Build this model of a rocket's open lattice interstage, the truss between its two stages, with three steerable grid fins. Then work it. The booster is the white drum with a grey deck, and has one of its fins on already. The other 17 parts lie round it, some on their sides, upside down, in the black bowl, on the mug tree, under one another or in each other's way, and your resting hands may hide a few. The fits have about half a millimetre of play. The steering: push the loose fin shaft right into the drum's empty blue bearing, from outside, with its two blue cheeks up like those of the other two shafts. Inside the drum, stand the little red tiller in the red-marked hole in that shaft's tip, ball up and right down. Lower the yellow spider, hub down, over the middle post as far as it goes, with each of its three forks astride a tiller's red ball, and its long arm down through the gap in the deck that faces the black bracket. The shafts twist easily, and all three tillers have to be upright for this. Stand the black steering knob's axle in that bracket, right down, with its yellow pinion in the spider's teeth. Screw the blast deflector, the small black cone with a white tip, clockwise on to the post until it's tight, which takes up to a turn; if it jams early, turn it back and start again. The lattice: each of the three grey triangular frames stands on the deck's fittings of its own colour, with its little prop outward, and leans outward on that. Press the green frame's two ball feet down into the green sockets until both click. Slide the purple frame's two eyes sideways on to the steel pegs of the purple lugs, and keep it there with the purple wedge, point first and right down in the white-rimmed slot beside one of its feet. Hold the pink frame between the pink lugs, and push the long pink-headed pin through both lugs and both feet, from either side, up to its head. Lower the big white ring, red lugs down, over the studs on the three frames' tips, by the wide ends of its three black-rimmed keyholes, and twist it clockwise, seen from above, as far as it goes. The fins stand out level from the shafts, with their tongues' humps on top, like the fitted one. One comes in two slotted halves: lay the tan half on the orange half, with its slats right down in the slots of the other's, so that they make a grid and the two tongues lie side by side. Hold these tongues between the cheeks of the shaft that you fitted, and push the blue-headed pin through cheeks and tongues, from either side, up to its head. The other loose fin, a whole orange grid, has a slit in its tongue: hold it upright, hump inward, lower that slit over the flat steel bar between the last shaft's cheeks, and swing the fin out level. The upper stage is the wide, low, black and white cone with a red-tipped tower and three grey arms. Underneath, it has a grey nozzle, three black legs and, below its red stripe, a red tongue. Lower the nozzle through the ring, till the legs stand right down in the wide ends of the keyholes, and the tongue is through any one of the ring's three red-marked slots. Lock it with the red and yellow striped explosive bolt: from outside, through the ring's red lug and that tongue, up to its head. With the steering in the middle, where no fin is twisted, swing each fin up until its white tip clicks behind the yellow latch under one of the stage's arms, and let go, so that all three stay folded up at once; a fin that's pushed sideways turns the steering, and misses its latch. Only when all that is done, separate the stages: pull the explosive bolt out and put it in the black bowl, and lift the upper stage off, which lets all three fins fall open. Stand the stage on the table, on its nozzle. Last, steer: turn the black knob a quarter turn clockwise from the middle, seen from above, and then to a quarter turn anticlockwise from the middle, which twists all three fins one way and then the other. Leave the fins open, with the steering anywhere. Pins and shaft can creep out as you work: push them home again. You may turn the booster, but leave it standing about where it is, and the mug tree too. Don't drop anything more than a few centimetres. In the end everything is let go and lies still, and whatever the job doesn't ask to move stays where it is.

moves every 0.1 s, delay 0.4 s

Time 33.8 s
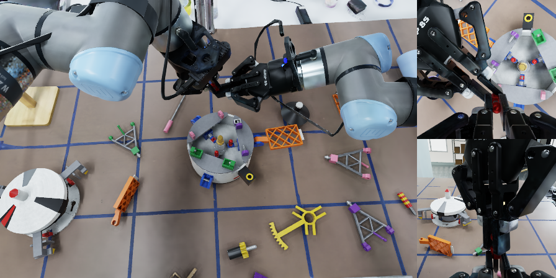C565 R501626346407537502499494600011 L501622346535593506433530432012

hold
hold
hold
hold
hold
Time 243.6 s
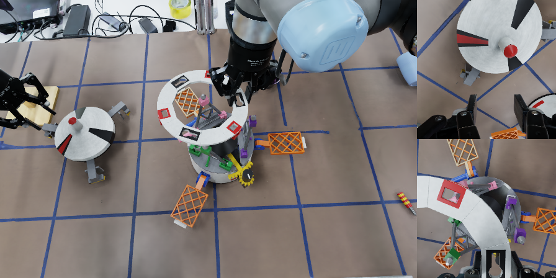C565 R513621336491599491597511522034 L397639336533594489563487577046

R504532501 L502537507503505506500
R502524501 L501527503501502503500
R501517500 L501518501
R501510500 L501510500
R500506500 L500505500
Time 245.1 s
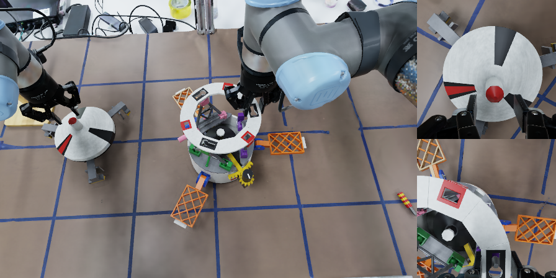C565 R523637339500600498598500518034 L399655348500600500584501555046

R500506500
R501507500
R501507500
R501507500
R500507500
R500506500
R500506500
R500506499
R500506499
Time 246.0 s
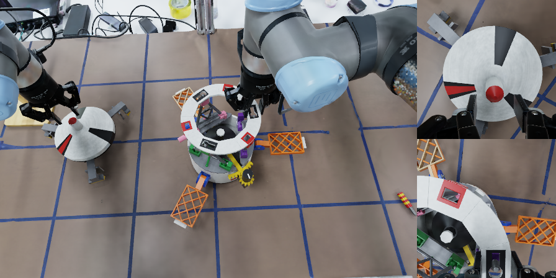C565 R523638339500600498598500518034 L399655348500600500584501555046

R500505499
R500504500
R500502500
hold
hold
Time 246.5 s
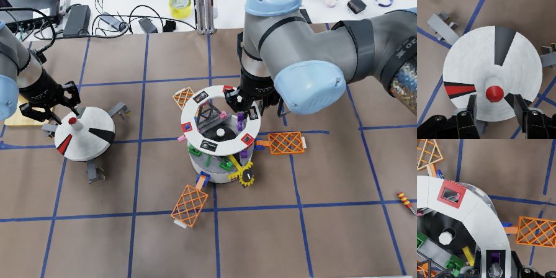C565 R523640339500600498598500518034 L399655348500600500584501555046

hold
R500502500
R500502499
R500504500
R500505500
R500505500
R500505500
R500503500
R500502500
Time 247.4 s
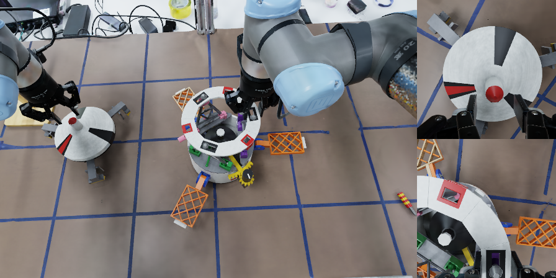C565 R523641339500600498598500518034 L399655348500600500584500555046

hold
hold
hold
hold
hold
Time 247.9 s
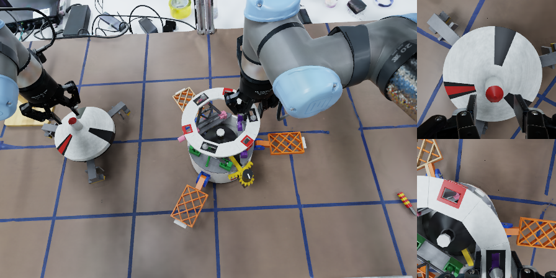C565 R523643339500600498598500518034 L399655348500600500584500555046

hold
R500500498
R499500497
R498500497500502500490
R498500497500504500490
R499500497500505500490
R501500497500506500490
R502500496500506500490
R503500496500506500490
R502500495500506500490
R502500494500506500490
R501500494500506500490
R500500494500506500490
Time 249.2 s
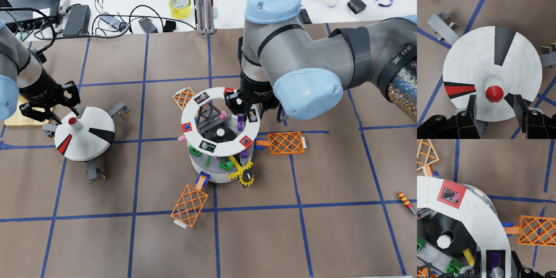C565 R523643339500600499599500514034 L399655348500600500584500555046

R499500494499504500490
R499500495499503500490
R499500496
R499500497
R499500497
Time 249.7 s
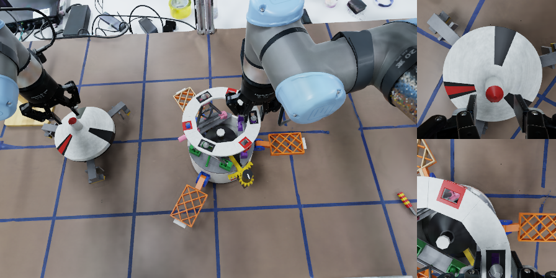C565 R523643338500600499600500508034 L399655348500600500584500555046

R498500498
R498500498
R498500498
R499500498
R499500498
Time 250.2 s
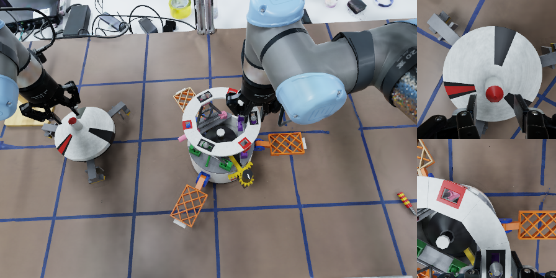C565 R524643337500600499600500505034 L399655348500600500584500555046

R499500498
R499500498
R499500498
R499500498
R499500496500503500490
R499500495501505499490
R499500493501509499490
R499500491501511499490
R499500491500511500490
R499500491500510500490
R499500492500508500490
R499500493500507500490
R499500495500504500490
R499500496
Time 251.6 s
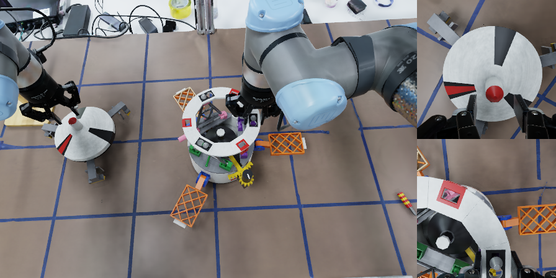C565 R523643336501600499600499498034 L399655348500600500584500555046

R499500498
R499500498
hold
hold
hold
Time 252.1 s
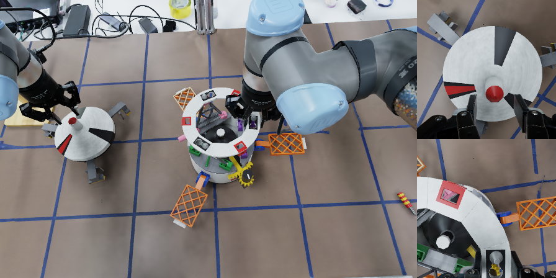C565 R523643334500600500600499490034 L399655348500600500584500555046

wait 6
R500500498499500500514
R500500498499500500512
R500500498499500500512
R500500498499500500512
R499500499500500500509
hold
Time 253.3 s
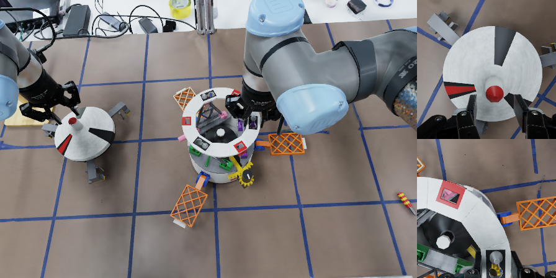C565 R523643334501600500600499490034 L399655348500600500584500555046

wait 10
R501492500 L500506500
R500485500 L500512501
R500472501 L500520501
R500462501 L500526501
R501456501500502500500 L500529501
R503453500500504500500 L500531500
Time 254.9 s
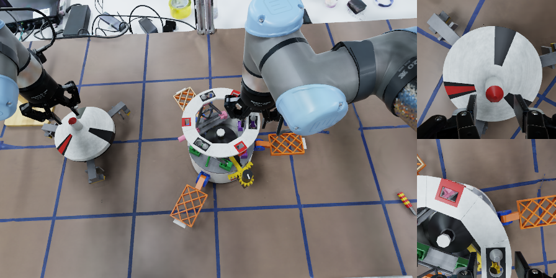C565 R523642333501600499600499490046 L399655348500600500584500555046

R511458497500511500500 L500528500
R520463494500518500500 L500524500
R538475488500531500495 L500517500
R553485483500543500495 L500511500
R569499478500554500491 L500506500500500499460
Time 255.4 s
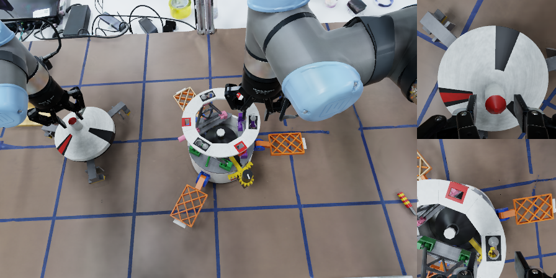C565 R523633334501600499599499489046 L399661348500600500584500555046

R581511473500561500491 L500503500500500499460
R589521470500566500492 L500502500500500499460
R595528468500568500493
R598534467500569500494 L501500500500500500468
R599538466500569500494 L501499500500500500475
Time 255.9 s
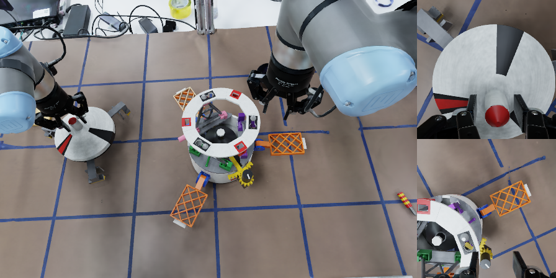C565 R536625330500600499590499456041 L399667348500600500584500555046

R599542466500568500494 L501499500500500500475
R599544466500567500494 L501499500500500500475
R598546466500566500500
R597548466500565500500
R596550466500564500500
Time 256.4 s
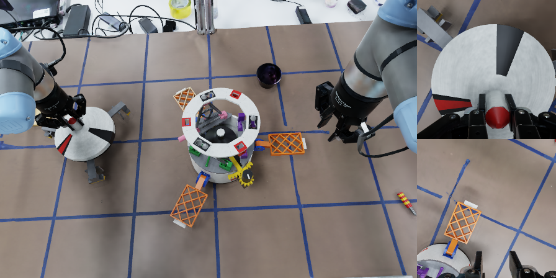C565 R564633321500600499539499408032 L399668348500600500584500555025

R596551466500563500500
R595554467500563500500
R593556467500562500500
R588559469500558500500
R582562470500554500500
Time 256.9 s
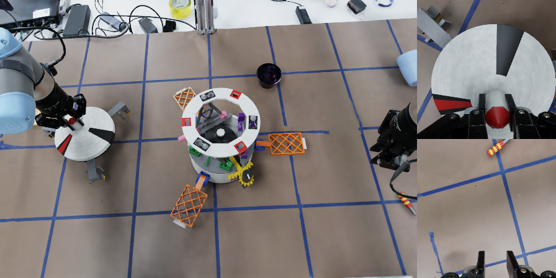C565 R595647312500600499472499404028 L399668348500600500584500555025

R569562475500543500500
R557561479500534500500
R540558485500522500500
R526556490500514500500
R515553493500507500500
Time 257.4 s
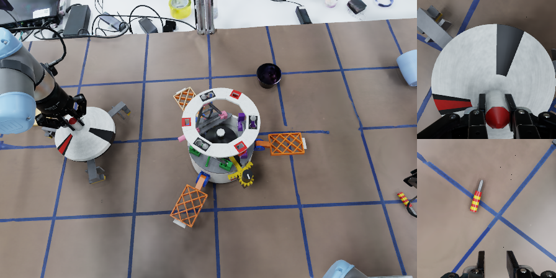C565 R622664304500600500421500439028 L399668348500600500584500555025

R508552496500504500500
R504546498
R501541499
R500529499
R500519499
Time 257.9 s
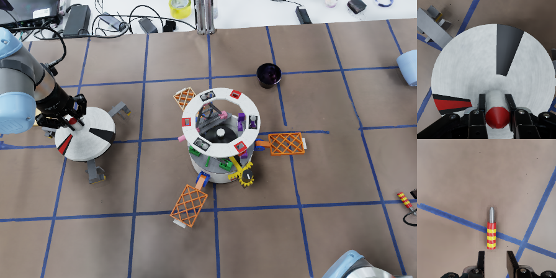C565 R634681300500600500409500459028 L399668348501600500584500555025

R500511499
R500506499
R500503499
hold
hold
